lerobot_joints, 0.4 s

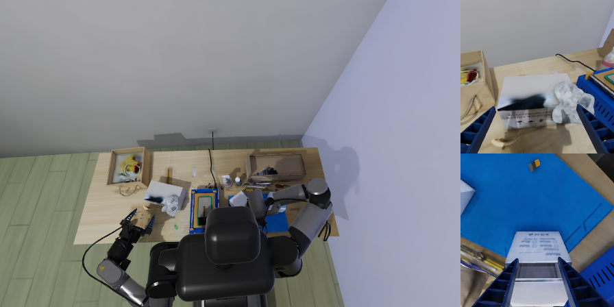R joints -80 -66 94 -140 122 -67 -25, 240 -131 112, 11 7 -99, -58 82 -1, 51. L joints 29 15 54 -108 -69 -76 -13, 235 418 207, 90 -35 -27, -36 -93 1, 101. Camera 21 -26 1299, 44 -2 -90, -7 -100 -1
{"right_j1.pos": -79.7, "right_j2.pos": -66.1, "right_j3.pos": 93.9, "right_j4.pos": -139.6, "right_j5.pos": 121.7, "right_j6.pos": -67.5, "right_j7.pos": -24.8, "right_grip.pos": 51, "left_j1.pos": 29.2, "left_j2.pos": 14.6, "left_j3.pos": 54.3, "left_j4.pos": -108.5, "left_j5.pos": -69.4, "left_j6.pos": -76.1, "left_j7.pos": -12.5, "left_grip.pos": 100}

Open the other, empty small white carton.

{"right_j1.pos": -81.9, "right_j2.pos": -67.0, "right_j3.pos": 91.9, "right_j4.pos": -140.3, "right_j5.pos": 118.7, "right_j6.pos": -67.6, "right_j7.pos": -25.4, "right_grip.pos": 49, "left_j1.pos": 29.2, "left_j2.pos": 14.6, "left_j3.pos": 54.3, "left_j4.pos": -108.5, "left_j5.pos": -69.4, "left_j6.pos": -76.1, "left_j7.pos": -12.5, "left_grip.pos": 100}
